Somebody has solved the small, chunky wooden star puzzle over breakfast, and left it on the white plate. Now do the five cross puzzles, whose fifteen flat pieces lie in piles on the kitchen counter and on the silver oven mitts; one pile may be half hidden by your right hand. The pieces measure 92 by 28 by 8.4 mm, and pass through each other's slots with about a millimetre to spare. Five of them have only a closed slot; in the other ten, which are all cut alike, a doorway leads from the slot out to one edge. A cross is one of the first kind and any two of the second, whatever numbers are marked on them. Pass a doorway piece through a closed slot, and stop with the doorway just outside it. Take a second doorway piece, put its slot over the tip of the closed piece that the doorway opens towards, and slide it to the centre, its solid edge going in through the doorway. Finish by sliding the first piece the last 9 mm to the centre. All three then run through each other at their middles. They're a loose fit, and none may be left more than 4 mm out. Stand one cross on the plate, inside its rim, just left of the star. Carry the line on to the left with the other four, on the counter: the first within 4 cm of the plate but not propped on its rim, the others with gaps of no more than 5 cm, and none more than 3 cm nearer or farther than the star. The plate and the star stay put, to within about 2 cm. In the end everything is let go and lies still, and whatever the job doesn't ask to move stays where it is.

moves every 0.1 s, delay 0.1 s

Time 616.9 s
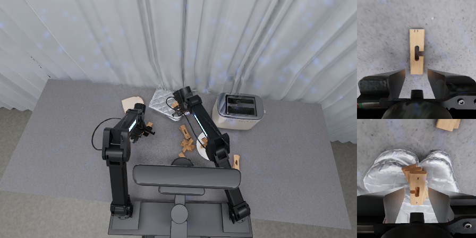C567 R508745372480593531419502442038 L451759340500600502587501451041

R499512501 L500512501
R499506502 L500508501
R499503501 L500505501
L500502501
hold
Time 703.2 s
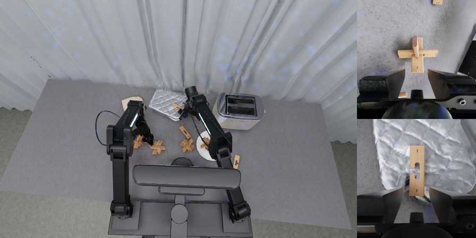C567 R510748372469592524558498582041 L465746318529582451537443426043

L498498496498500502500
L498498497
L499498497
L500498498
L500499499
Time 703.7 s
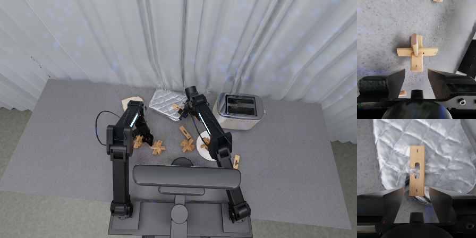C567 R510748372469592524558498582041 L465746317527582450538443427043

hold
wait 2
R500506500 L499503497504498497500
R500511501 L499507495508497493500
R500513501 L502511498508498493500
R500514501 L505515500506499496500
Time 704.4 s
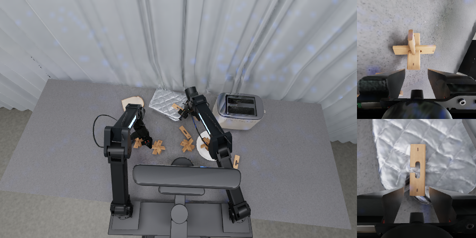C567 R510749372469592524558498582041 L464747314531583453538444426043

R500513500 L507514499504500498500
R500509501 L507511499503500498500
R500508500 L505507501
R500507499 L504505502
R500506500 L502502503
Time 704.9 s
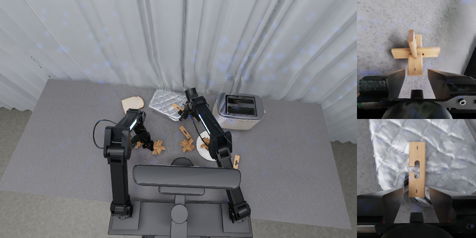C567 R510751372469592525558498582041 L466752312533584456537446424043

R500506500 L502501502
R500504500500499500474 L502501502501499499473
R500500500500499500474 L502501502501499499473
R500500500500500500487 L502501503501500499484
R500500500500500500490 L502501502501500499490
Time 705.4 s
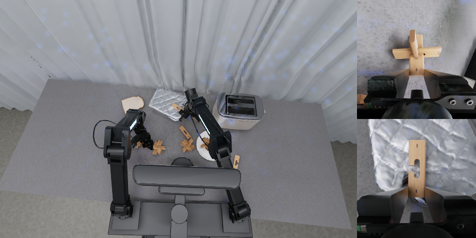C567 R510753372469592524558498582027 L466752313533584456537446424027

R500500500500500500490 L501500501500500499490
R500500499500500500490 L500501500500500500490
R500498499 L500499500
R500495500 L500497499
R500487500 L500493499
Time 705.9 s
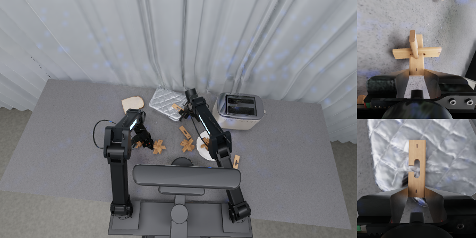C567 R510753372469592524558498582027 L466752313534584457537446424027

R500480500 L500489499
R505474493498497500490 L502487500
R509469486495495500490 L505487501
R518470470492489502490 L514489503
R524474456489484504490 L521491505
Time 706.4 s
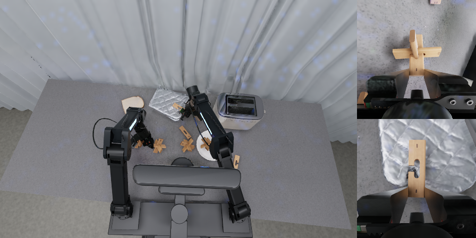C567 R513745368468593518554502584027 L468748314533584458537447424027

R520468454495478509490 L529495507
R515462456502474513490 L532499508
R513468456508474516490 L532503507
R515479455510475516490 L530504507
R517495456507480513490 L523505505
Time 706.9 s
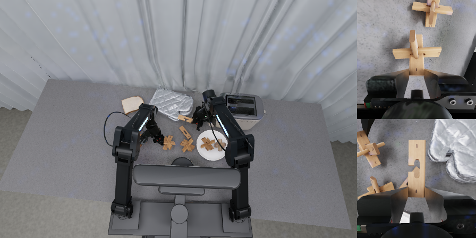C567 R523731345450586500522513597027 L482747319533585458536448423027

R516504457505484511490 L517506504
R512506463503489508490 L509505502
R510504470502492507490 L505505500
R506501479502495505490 L502503499
R504500484501497504490 L501502499
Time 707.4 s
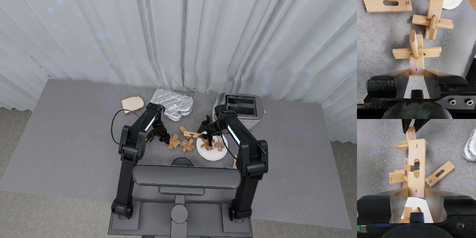C567 R530734325439579491501512599027 L489749320533584457536447423027

R501497493502498502490
R500496498
R499496501
R499496500
R499496500
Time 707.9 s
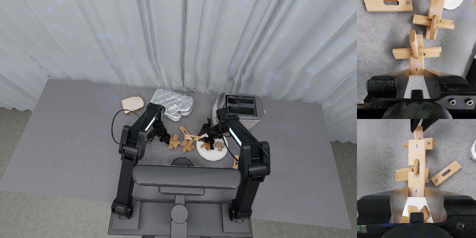C567 R530735322437577490499512599027 L489750320533584457537447424027

R499496500
R499497500
hold
hold
hold
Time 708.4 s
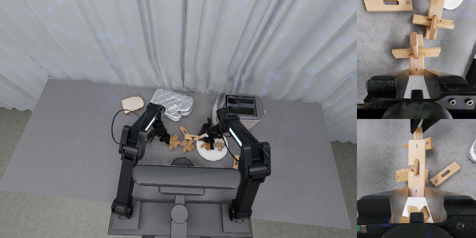C567 R530734322437577491499511599027 L489750320533584457537446424027

L499502500
L498505500
L498507500
L498507501
L498505501
L499503501
L499502501501500499516
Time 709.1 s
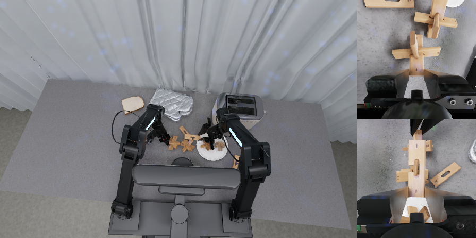C567 R530734322437577491499511599027 L488752319533584456537446425027

L499502502501500499516
L498501502501501500510
L498500503
L497497503
L496494503
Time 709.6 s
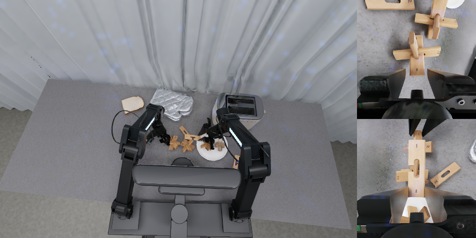C567 R530734322437577491499511599027 L488752320534584457537446424041

L494489504
L492486506
L491484507
L490483506
L493483512504509500500
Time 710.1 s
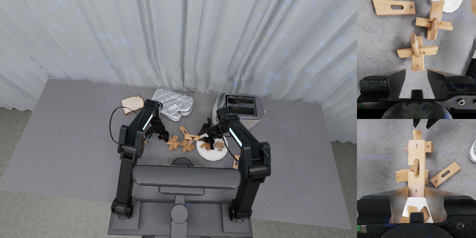C567 R530734322437577491499511599027 L486746324535584458536446424041

L496482519509517500500
L508495523518534499500
L520508524524547499500
L532515525526555500500
L534514529527556501500
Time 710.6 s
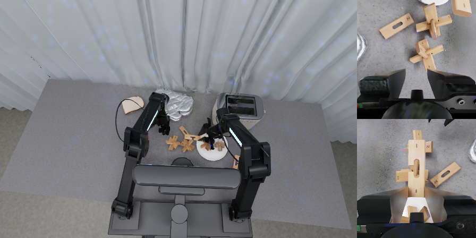C567 R530734322437577491499511599027 L491743334520592467496468405041

L534513530526555503500
L535512530525553504500
L527521523520541505500
L520529518515530504500
L510528513509516503500
